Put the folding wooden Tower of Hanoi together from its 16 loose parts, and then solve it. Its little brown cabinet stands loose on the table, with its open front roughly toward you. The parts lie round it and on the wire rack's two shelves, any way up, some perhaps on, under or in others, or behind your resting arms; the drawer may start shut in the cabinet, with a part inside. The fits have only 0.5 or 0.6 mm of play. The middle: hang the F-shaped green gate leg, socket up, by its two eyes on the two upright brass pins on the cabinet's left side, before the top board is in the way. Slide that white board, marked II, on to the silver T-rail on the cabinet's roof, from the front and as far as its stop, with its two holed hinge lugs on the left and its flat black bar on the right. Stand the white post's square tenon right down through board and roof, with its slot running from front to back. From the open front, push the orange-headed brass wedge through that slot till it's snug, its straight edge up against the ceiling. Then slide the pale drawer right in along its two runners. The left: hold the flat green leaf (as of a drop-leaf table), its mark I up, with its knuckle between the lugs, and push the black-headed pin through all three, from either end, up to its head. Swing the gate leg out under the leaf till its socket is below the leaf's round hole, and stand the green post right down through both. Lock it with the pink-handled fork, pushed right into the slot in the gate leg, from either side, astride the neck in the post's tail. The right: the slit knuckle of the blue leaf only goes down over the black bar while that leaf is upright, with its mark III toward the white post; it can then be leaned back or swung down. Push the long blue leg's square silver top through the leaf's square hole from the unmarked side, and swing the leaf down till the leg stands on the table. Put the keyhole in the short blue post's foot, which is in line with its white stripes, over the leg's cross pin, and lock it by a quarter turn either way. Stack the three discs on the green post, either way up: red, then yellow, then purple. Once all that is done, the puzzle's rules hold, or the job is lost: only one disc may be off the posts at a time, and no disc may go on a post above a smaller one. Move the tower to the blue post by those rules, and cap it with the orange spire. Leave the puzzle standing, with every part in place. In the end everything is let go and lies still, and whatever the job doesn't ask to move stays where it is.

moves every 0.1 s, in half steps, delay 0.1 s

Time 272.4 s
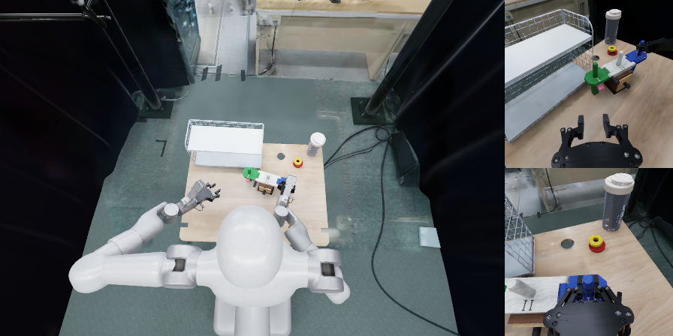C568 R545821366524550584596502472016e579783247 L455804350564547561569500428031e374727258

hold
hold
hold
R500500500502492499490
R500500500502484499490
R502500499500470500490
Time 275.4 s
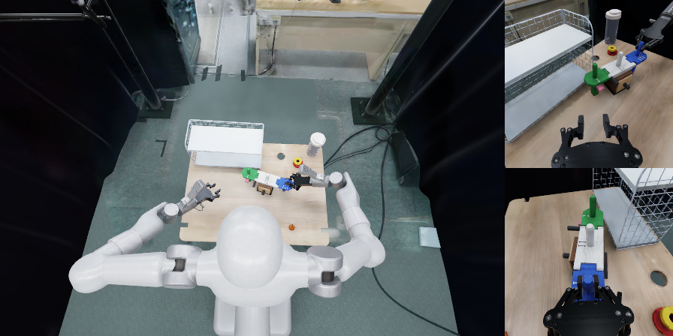C568 R542821365415549516519501598018e607759279 L455804350564547561569500428031e374727258

R500498500500500500515
hold
hold
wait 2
R507496499
R513494497
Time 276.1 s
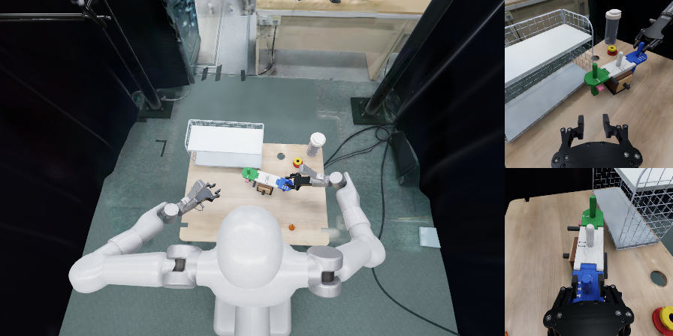C568 R543820365415549517520501598033e609758279 L455804350564547561569500428031e374727258

R529486494
R542478491
R558472498497510497500
R565468502498522494500
R567496532492540488500e535466465
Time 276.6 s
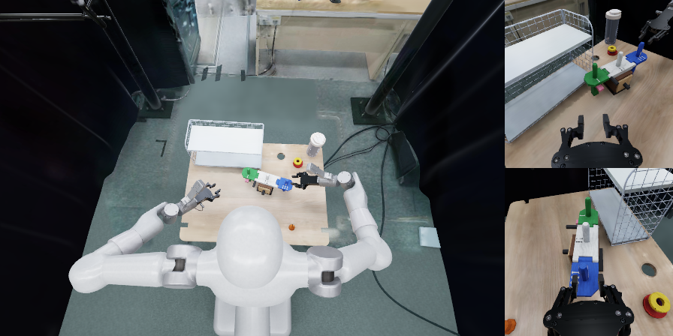C568 R553814365417550523527501596033e612755276 L455804350564547561569500428031e374727258

R563526559489554483500e519484476
R548550578489558483531
R536560585490558485531
R520574588491556487520
R513576592491554487500
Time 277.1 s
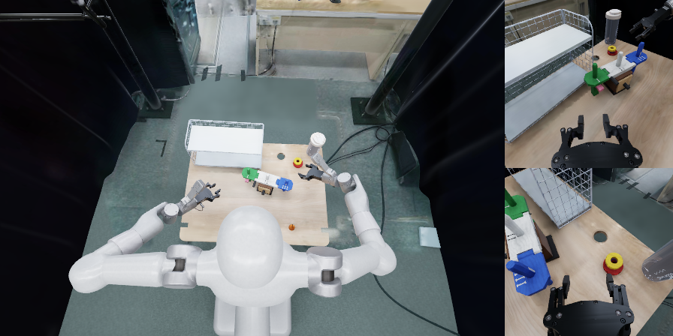C568 R568826386447565555573501569063e611756275 L455804350564547561569500428031e374727258

R497568576492542491500
R486554564496532495500
R485538541497520497500
R484524524497508500500
R492510512
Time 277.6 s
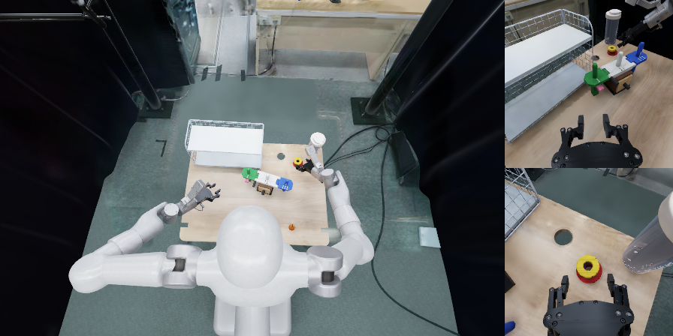C568 R568839400467570563588499547063e600765282 L455804350564547561569500428031e374727258

R495504504e487510500
Re492510497
R495506497
R496506495
R497504497
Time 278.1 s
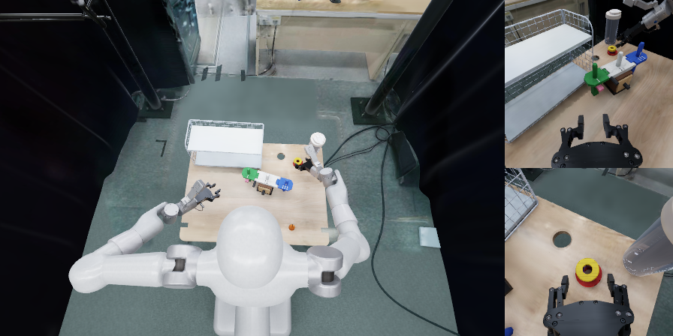C568 R567839401467570563588499547063e598766283 L455804350564547561569500428031e374727258

R499504498
hold
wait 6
R495508507503500500500
R493518514504500502500
R487526522503500503500
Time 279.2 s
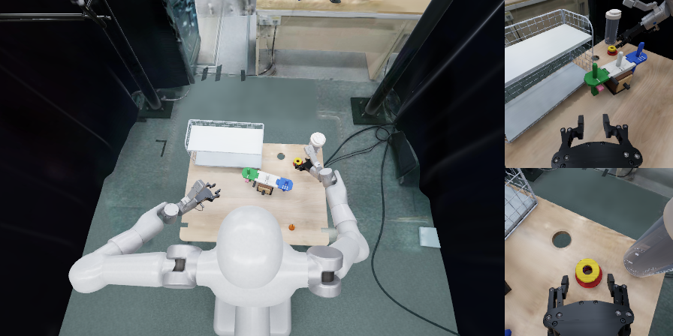C568 R567841402467569564588499547063e596767285 L455804350564547561569500428031e374727258

R486530527503500503500
R484524527
R487520522
R490510516
R493506511
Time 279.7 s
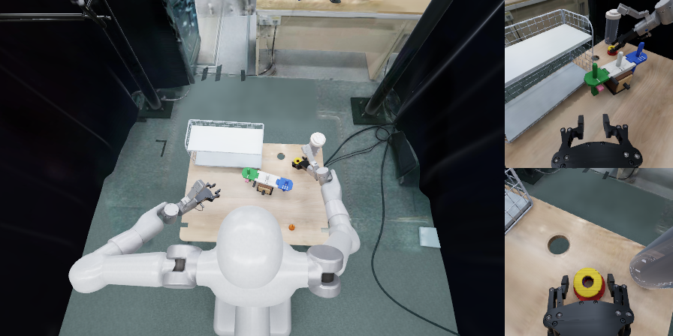C568 R564847407466568565588499547063e590768291 L455804350564547561569500428031e374727258

R497502505500500500460
R498500501500500500460
R500500500500500500460
R502500499500500500460
R500500500500500500460
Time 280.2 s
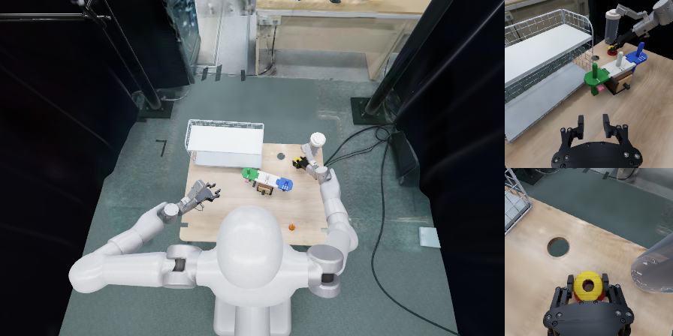C568 R563847408466568565588499547046e589768292 L455804350564547561569500428031e374727258

R500500500500500500460
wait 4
R502494499
R502488499
R502470499
R502456499
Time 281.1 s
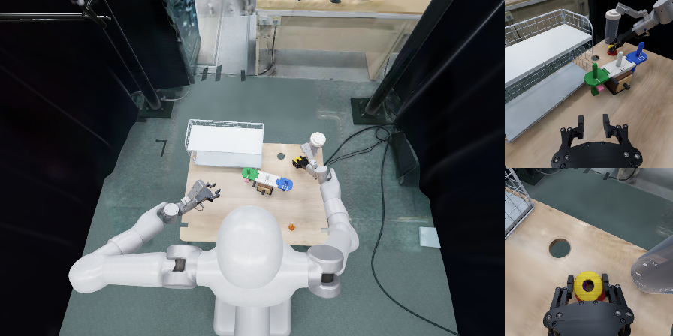C568 R563843408465568565588500548046e591767290 L455804350564547561569500428031e374727258

R523468483
R544490465
R577522448496502498490
R591540443493500498490
R583550450495502497490
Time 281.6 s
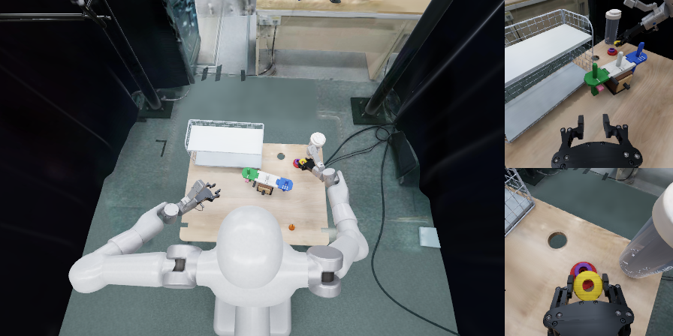C568 R574843400465569564588500548046e597766284 L455804350564547561569500428031e374727258

R566548460495502497490
R533540471
R520528486
R505514493
R500506497
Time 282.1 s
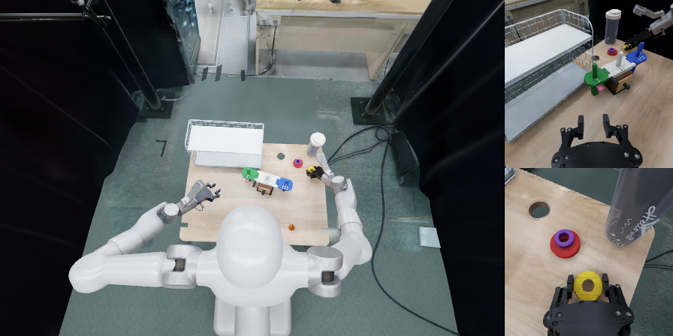C568 R583851394466570562588500547046e599766282 L455804350564547561569500428031e374727258

hold
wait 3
R500504500
R500506500
R498506501
R498506501
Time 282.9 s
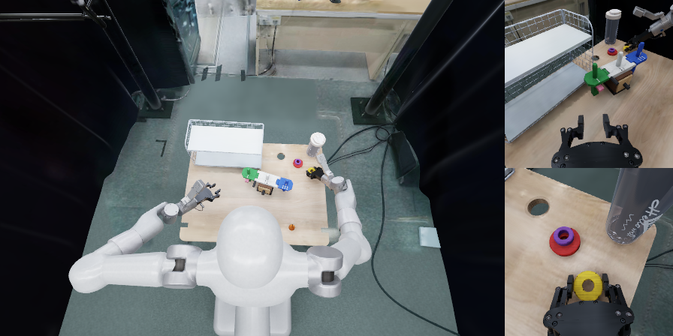C568 R583852394466571562588500547046e599766282 L455804350564547561569500428031e374727258

R498506501
R500506500499500498490
R501504502
hold
hold
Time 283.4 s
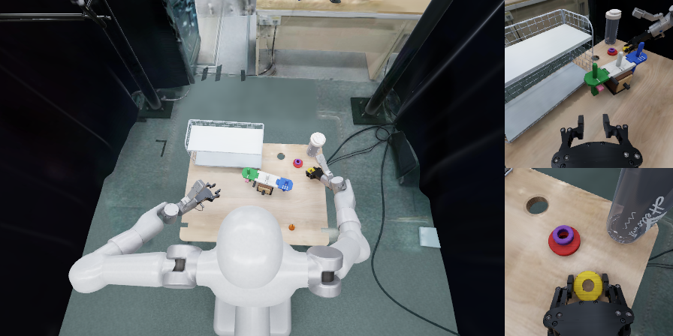C568 R583853394467571562588500547046e598766283 L455804350564547561569500428031e374727258

hold
hold
R500500500500500500518
R500500500500500500518
R500500500500500500516
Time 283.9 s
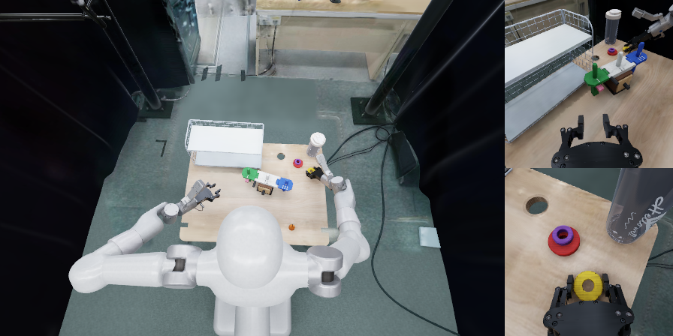C568 R583853394467571562588500547059e598766283 L455804350564547561569500428031e374727258

hold
hold
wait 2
R502496496
R503492492
R513480478
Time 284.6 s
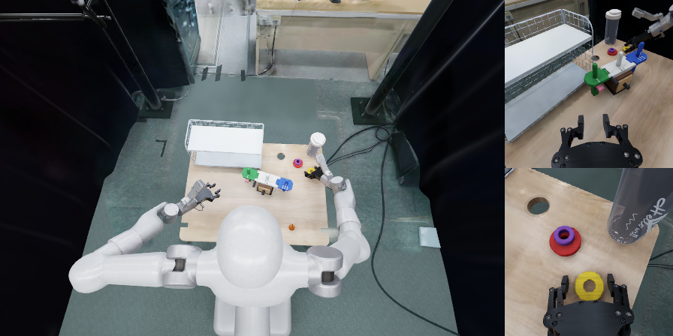C568 R583852393466571562588500548063e600766280 L455804350564547561569500428031e374727258

R521468469
R509468471504506502500
R493470477510512502500
R450480500516518507500
R423488524522524510500
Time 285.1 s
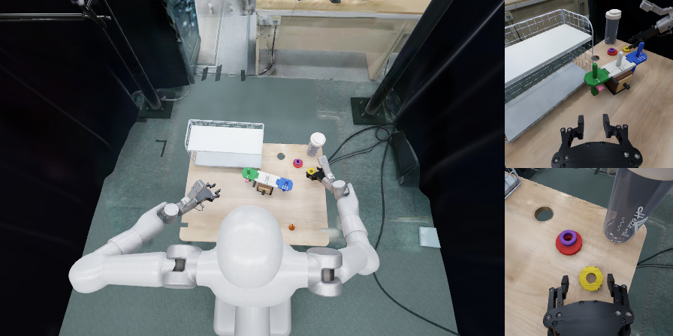C568 R582844391471565570592498539063e602767273 L455804350564547561569500428031e374727258

R411498534523524512490
R422502532522522513490
R453508522513516510493
R475512514507510505500e460524502
R494506508e477512501
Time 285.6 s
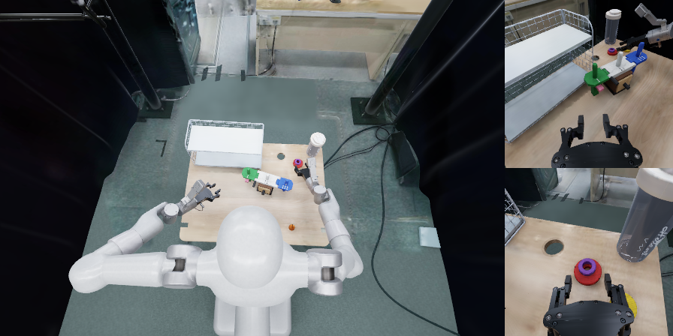C568 R567844398480551584597500524054e592775271 L455804350564547561569500428031e374727258

R496502501
hold
R504502499
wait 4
R499506511
R495512522
R487514534
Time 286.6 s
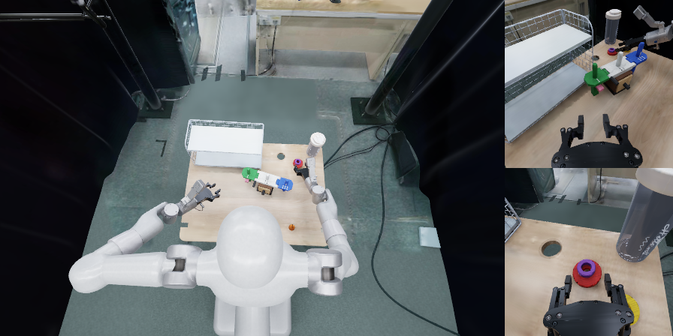C568 R567846400480551584597500523054e589777273 L455804350564547561569500428031e374727258

R487516540
R489514536
R489510530
R491506521
R492502515
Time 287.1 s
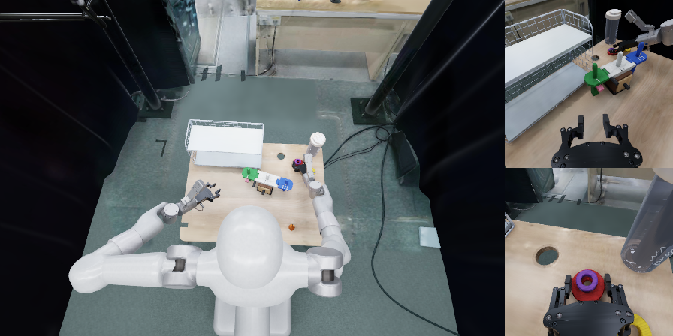C568 R565850407480551584597500522054e583776281 L455804350564547561569500428031e374727258

R497500508501498502460
R497498505501498502460
R498500501500500500460
R498500501500500500466
R497500500500500500466
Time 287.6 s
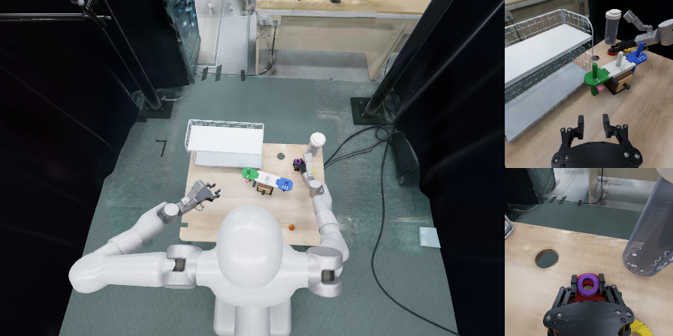C568 R565850408480550584597501523035e582776283 L455804350564547561569500428031e374727258

R497500500500500500466
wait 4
R500494500
R500488500
R503470500
R504458499
R507464478502494499490
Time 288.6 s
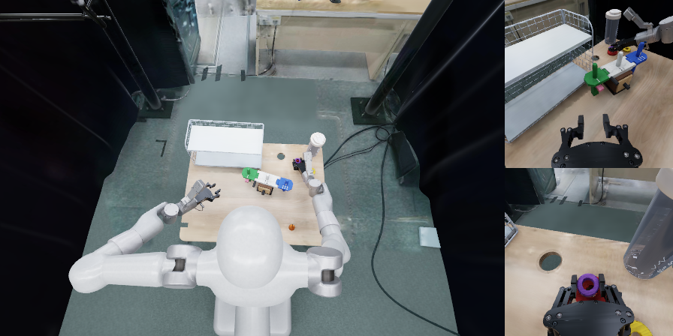C568 R564845408479550584597501523035e585776279 L455804350564547561569500428031e374727258

R509480455502490499490
R509510421499480498490
R502528401499470498490
R504542410499472498490
R502544428499478498490
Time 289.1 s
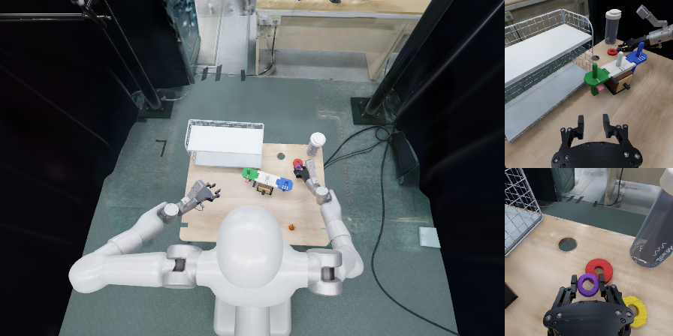C568 R563846391463549579591501542035e594775270 L455804350564547561569500428031e374727258

R502534459499486498490e498504486
R505526478499492498490e492506494
R502510496
R502504499
hold
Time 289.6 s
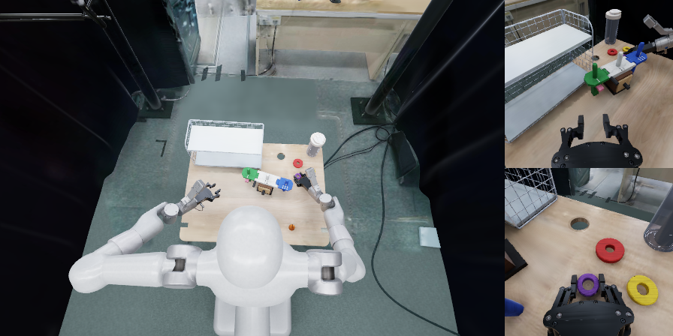C568 R563851385458550576588501548035e594775267 L455804350564547561569500428031e374727258

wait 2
R501502502
R501504502503500500490
R500506500504500502490
R499508498
R498508501504500502490
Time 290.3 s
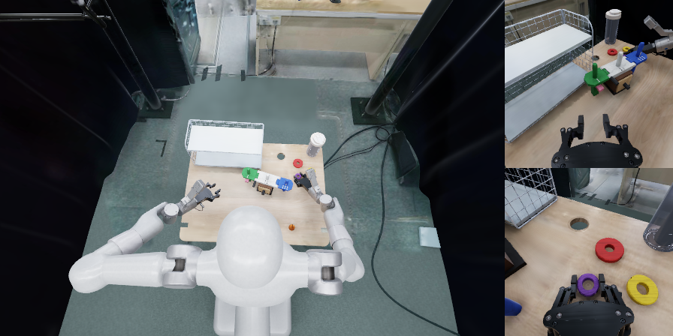C568 R564852385458548577588500548035e594775267 L455804350564547561569500428031e374727258

R498506501
R497506500
hold
hold
hold
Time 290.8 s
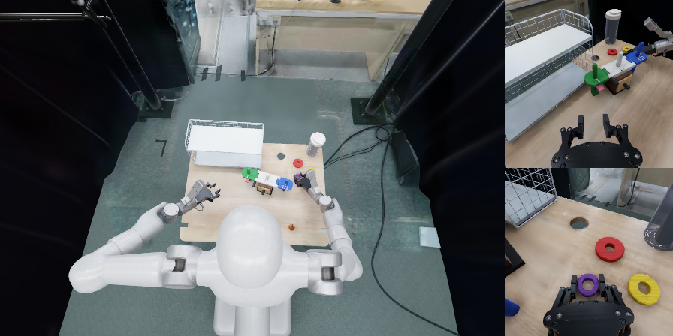C568 R563853385458547578588500548035e593776268 L455804350564547561569500428031e374727258

hold
R500500500500500500519
R500500500500500500519
R500500500500500500516
hold
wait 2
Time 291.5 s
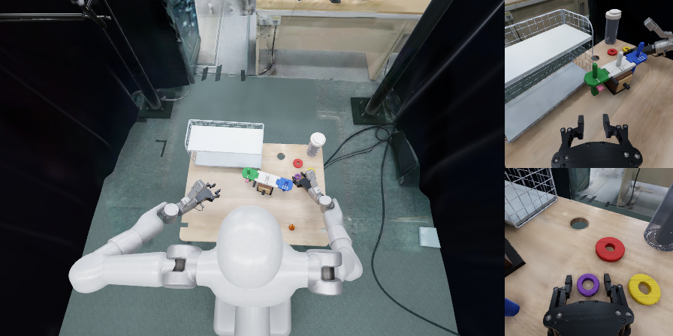C568 R563853385458547578588500548052e593775267 L455804350564547561569500428031e374727258

hold
R503496495
R507494489
R516488473
R524482461
R530474464496506498500
R529468473489510496500
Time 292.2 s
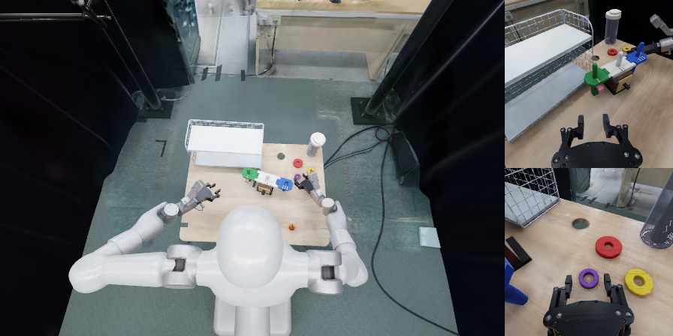C568 R567849380459547578589500546052e597774263 L455804350564547561569500428031e374727258

R518470509485512495500
R510478539482516491500
R496480566481520493519
R485484578481520493519
R481488577484518493513
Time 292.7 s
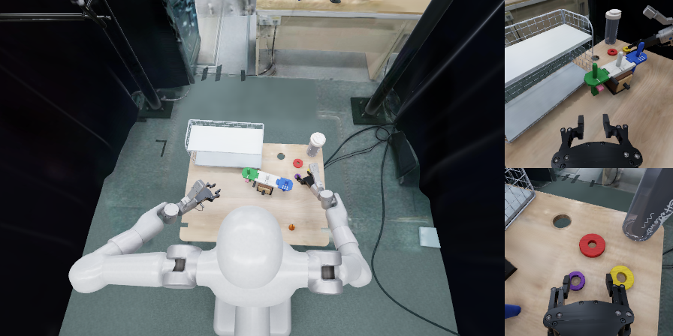C568 R569846388475564573595501531069e597773265 L455804350564547561569500428031e374727258

R483492572485516495500
R486496551490510498500
R489496536e469508532
R498502513e481506511
R497502503
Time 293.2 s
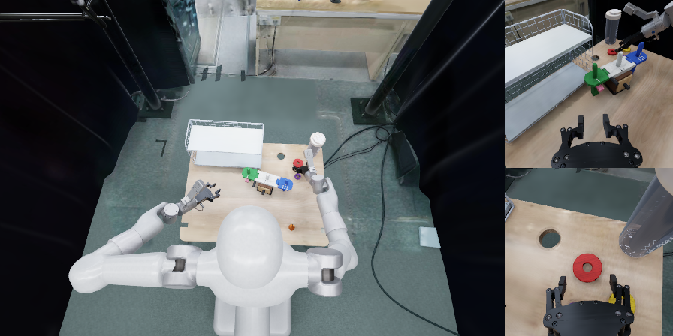C568 R567846399482570569597500524071e589775277 L455804350564547561569500428031e374727258

hold
hold
R499510508
R497518518499502498500
R492524528
R489524533
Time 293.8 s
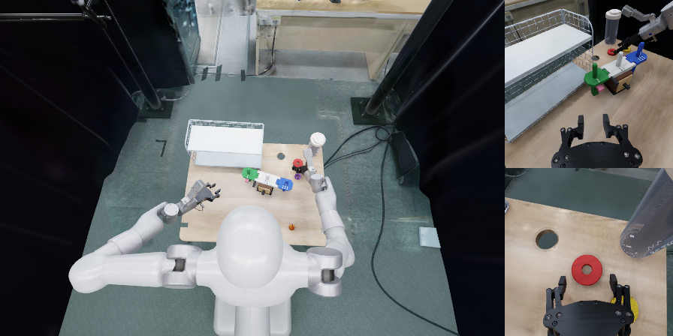C568 R567849402484570569597500523071e586775280 L455804350564547561569500428031e374727258

R492522528
R492518525
R496512517
R496506511
R500502506500500500460
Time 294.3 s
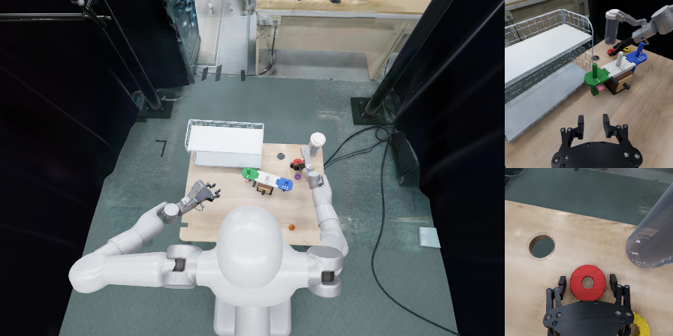C568 R565854407484570569597500523071e582774287 L455804350564547561569500428031e374727258

R497500503498500501460
R498498501500500500460
R498498501500500500460
R500500500500500500460
R500500500500500500460
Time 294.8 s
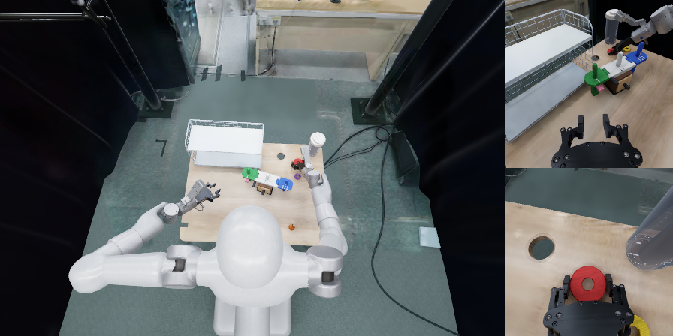C568 R565854407483571569597500523057e582774288 L455804350564547561569500428031e374727258

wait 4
R500494500
R500486500
R502468499
R504454499
R496448480500496500490
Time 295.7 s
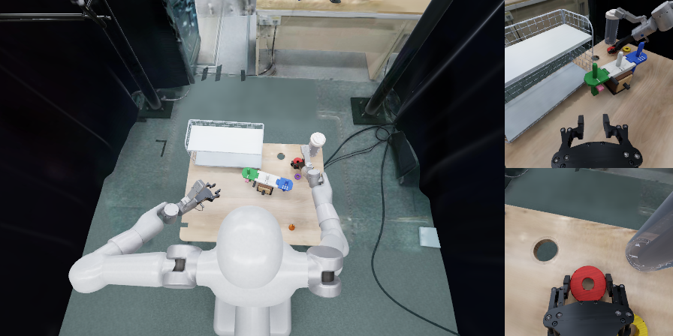C568 R564848407483571569597500524057e584774285 L455804350564547561569500428031e374727258

R486448459500494500490
R455440454500488500490
R428428459500480500490
R411420466502476499490
R406424467502476499490
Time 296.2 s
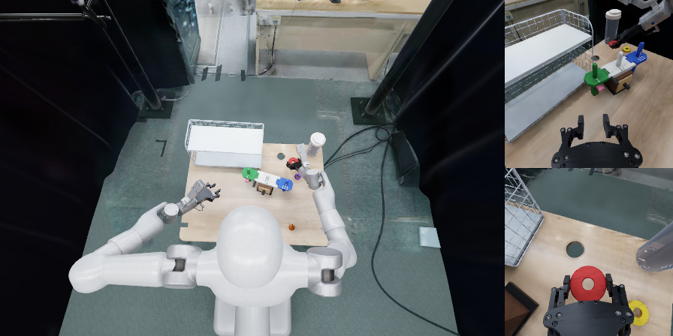C568 R551830398474571566593500536057e589775278 L455804350564547561569500428031e374727258

R399426465500474500490e495504497
R398428466500474500490e491504505
R393430467501474502490
R391432467503470500490
R388436467503468500490
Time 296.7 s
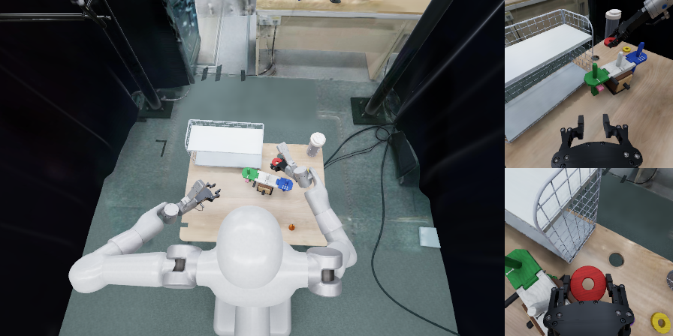C568 R525814389460571557582500557057e588774281 L455804350564547561569500428031e374727258

R388440467503466500490
R385454470503462500490
R386468474503458500490
R409500486502466499490
R434526496502474499490
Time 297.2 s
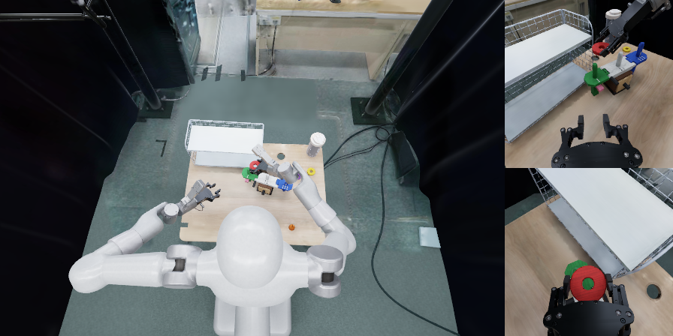C568 R497806381443570542559500581057e586770291 L455804350564547561569500428031e374727258

R463534497500486500490
R486526502
R497514503
R497506500
hold
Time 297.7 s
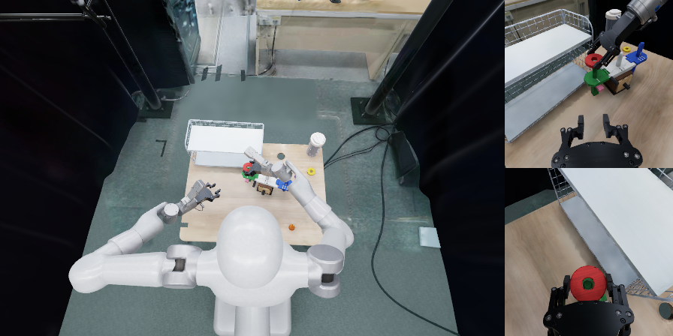C568 R492811380440570538554500584057e583769294 L455804350564547561569500428031e374727258

hold
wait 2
R502508499
R503512497
R502518499
R502522499
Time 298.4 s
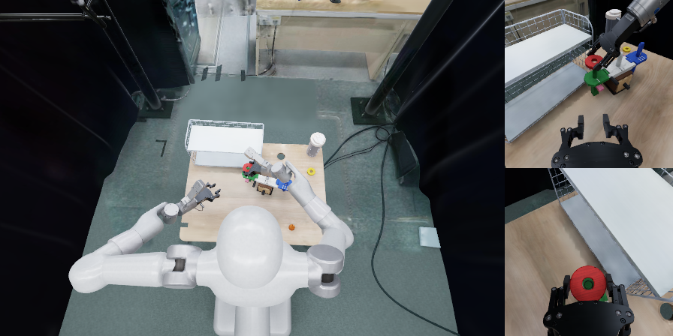C568 R492813380440570538554500584057e583769294 L455804350564547561569500428031e374727258

R502536499
R500548497
R500554497
R500554497
R500540500
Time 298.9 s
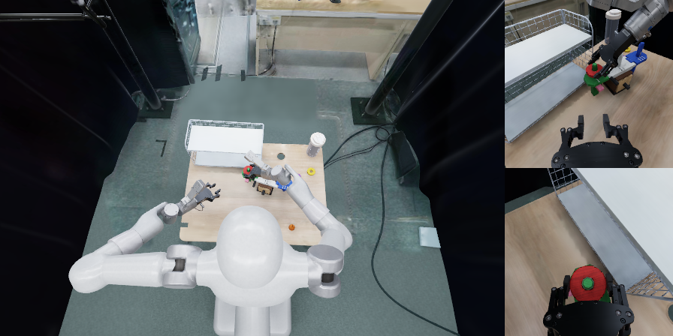C568 R492824380440570539554500584057e582771293 L455804350564547561569500428031e374727258

R500528497
R499510498
R500504500
hold
hold
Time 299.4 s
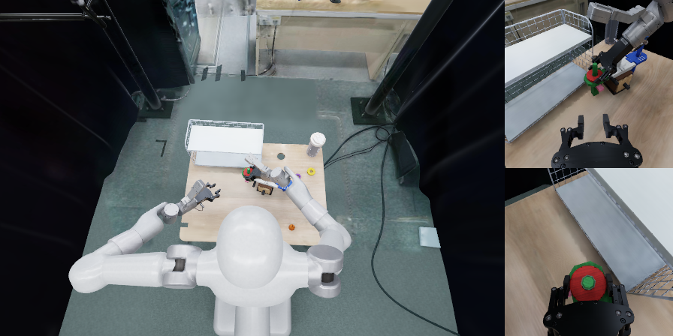C568 R492827380440571538554500584057e581771292 L455804350564547561569500428031e374727258

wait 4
R500500500499500498515
R500500500499500498515
R499500498500500500513
hold
hold
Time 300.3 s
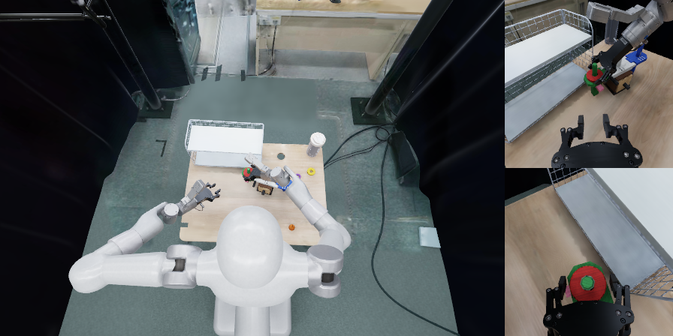C568 R492827380441571538554500584071e581771292 L455804350564547561569500428031e374727258

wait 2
R506494498
R509490495
R522478489
R530468483
R541458481
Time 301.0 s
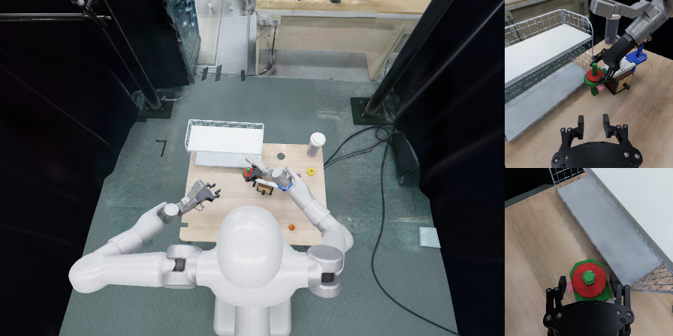C568 R496822378440571538554500584071e585770291 L455804350564547561569500428031e374727258

R546452480
R552434511500510500500
R552418542500518500500
R569424562502524499493
R588438569503528500493
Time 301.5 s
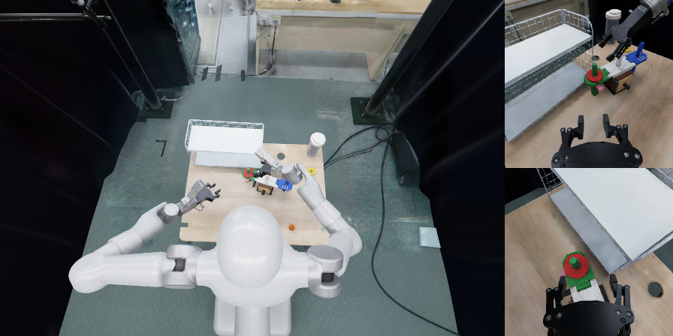C568 R508807383445571544563500578069e592768288 L455804350564547561569500428031e374727258

R609472560502528499495
R618494549500528500500
R625524533500528500500
R626538524500528500500
R621558510497526500500
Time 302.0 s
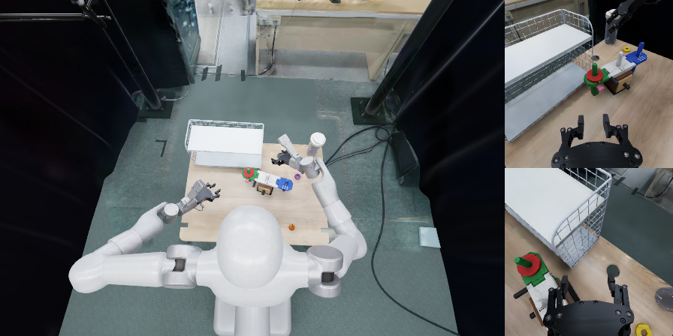C568 R537806395457570557580499560064e597767284 L455804350564547561569500428031e374727258

R619562504497524500500
R614574492497524500500
R612576486497524500500e505516451
R606584476497522500500e500518450
R600586473497522500500
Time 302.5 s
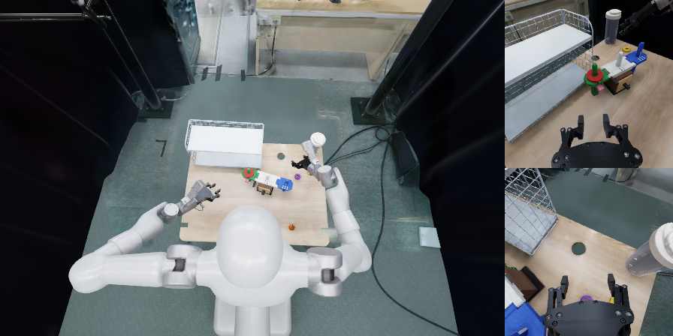C568 R565821395470570565590499543064e600769273 L455804350564547561569500428031e374727258

R592592463496522501500
R588590462497520500500
R568582463497518500500
R552570466497516500500
R527548482498510501500
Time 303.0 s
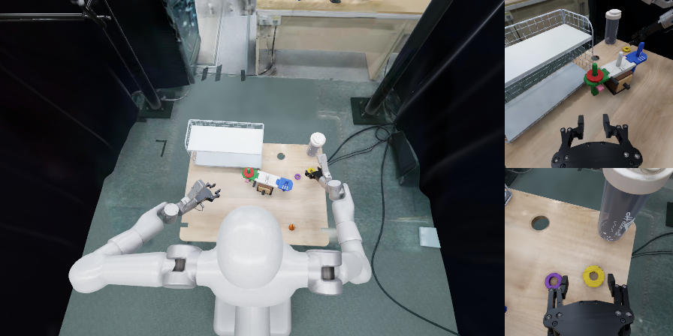C568 R584841387481570569596499527064e600771265 L455804350564547561569500428031e374727258

R513534494498506501500
R503514500
hold
hold
hold
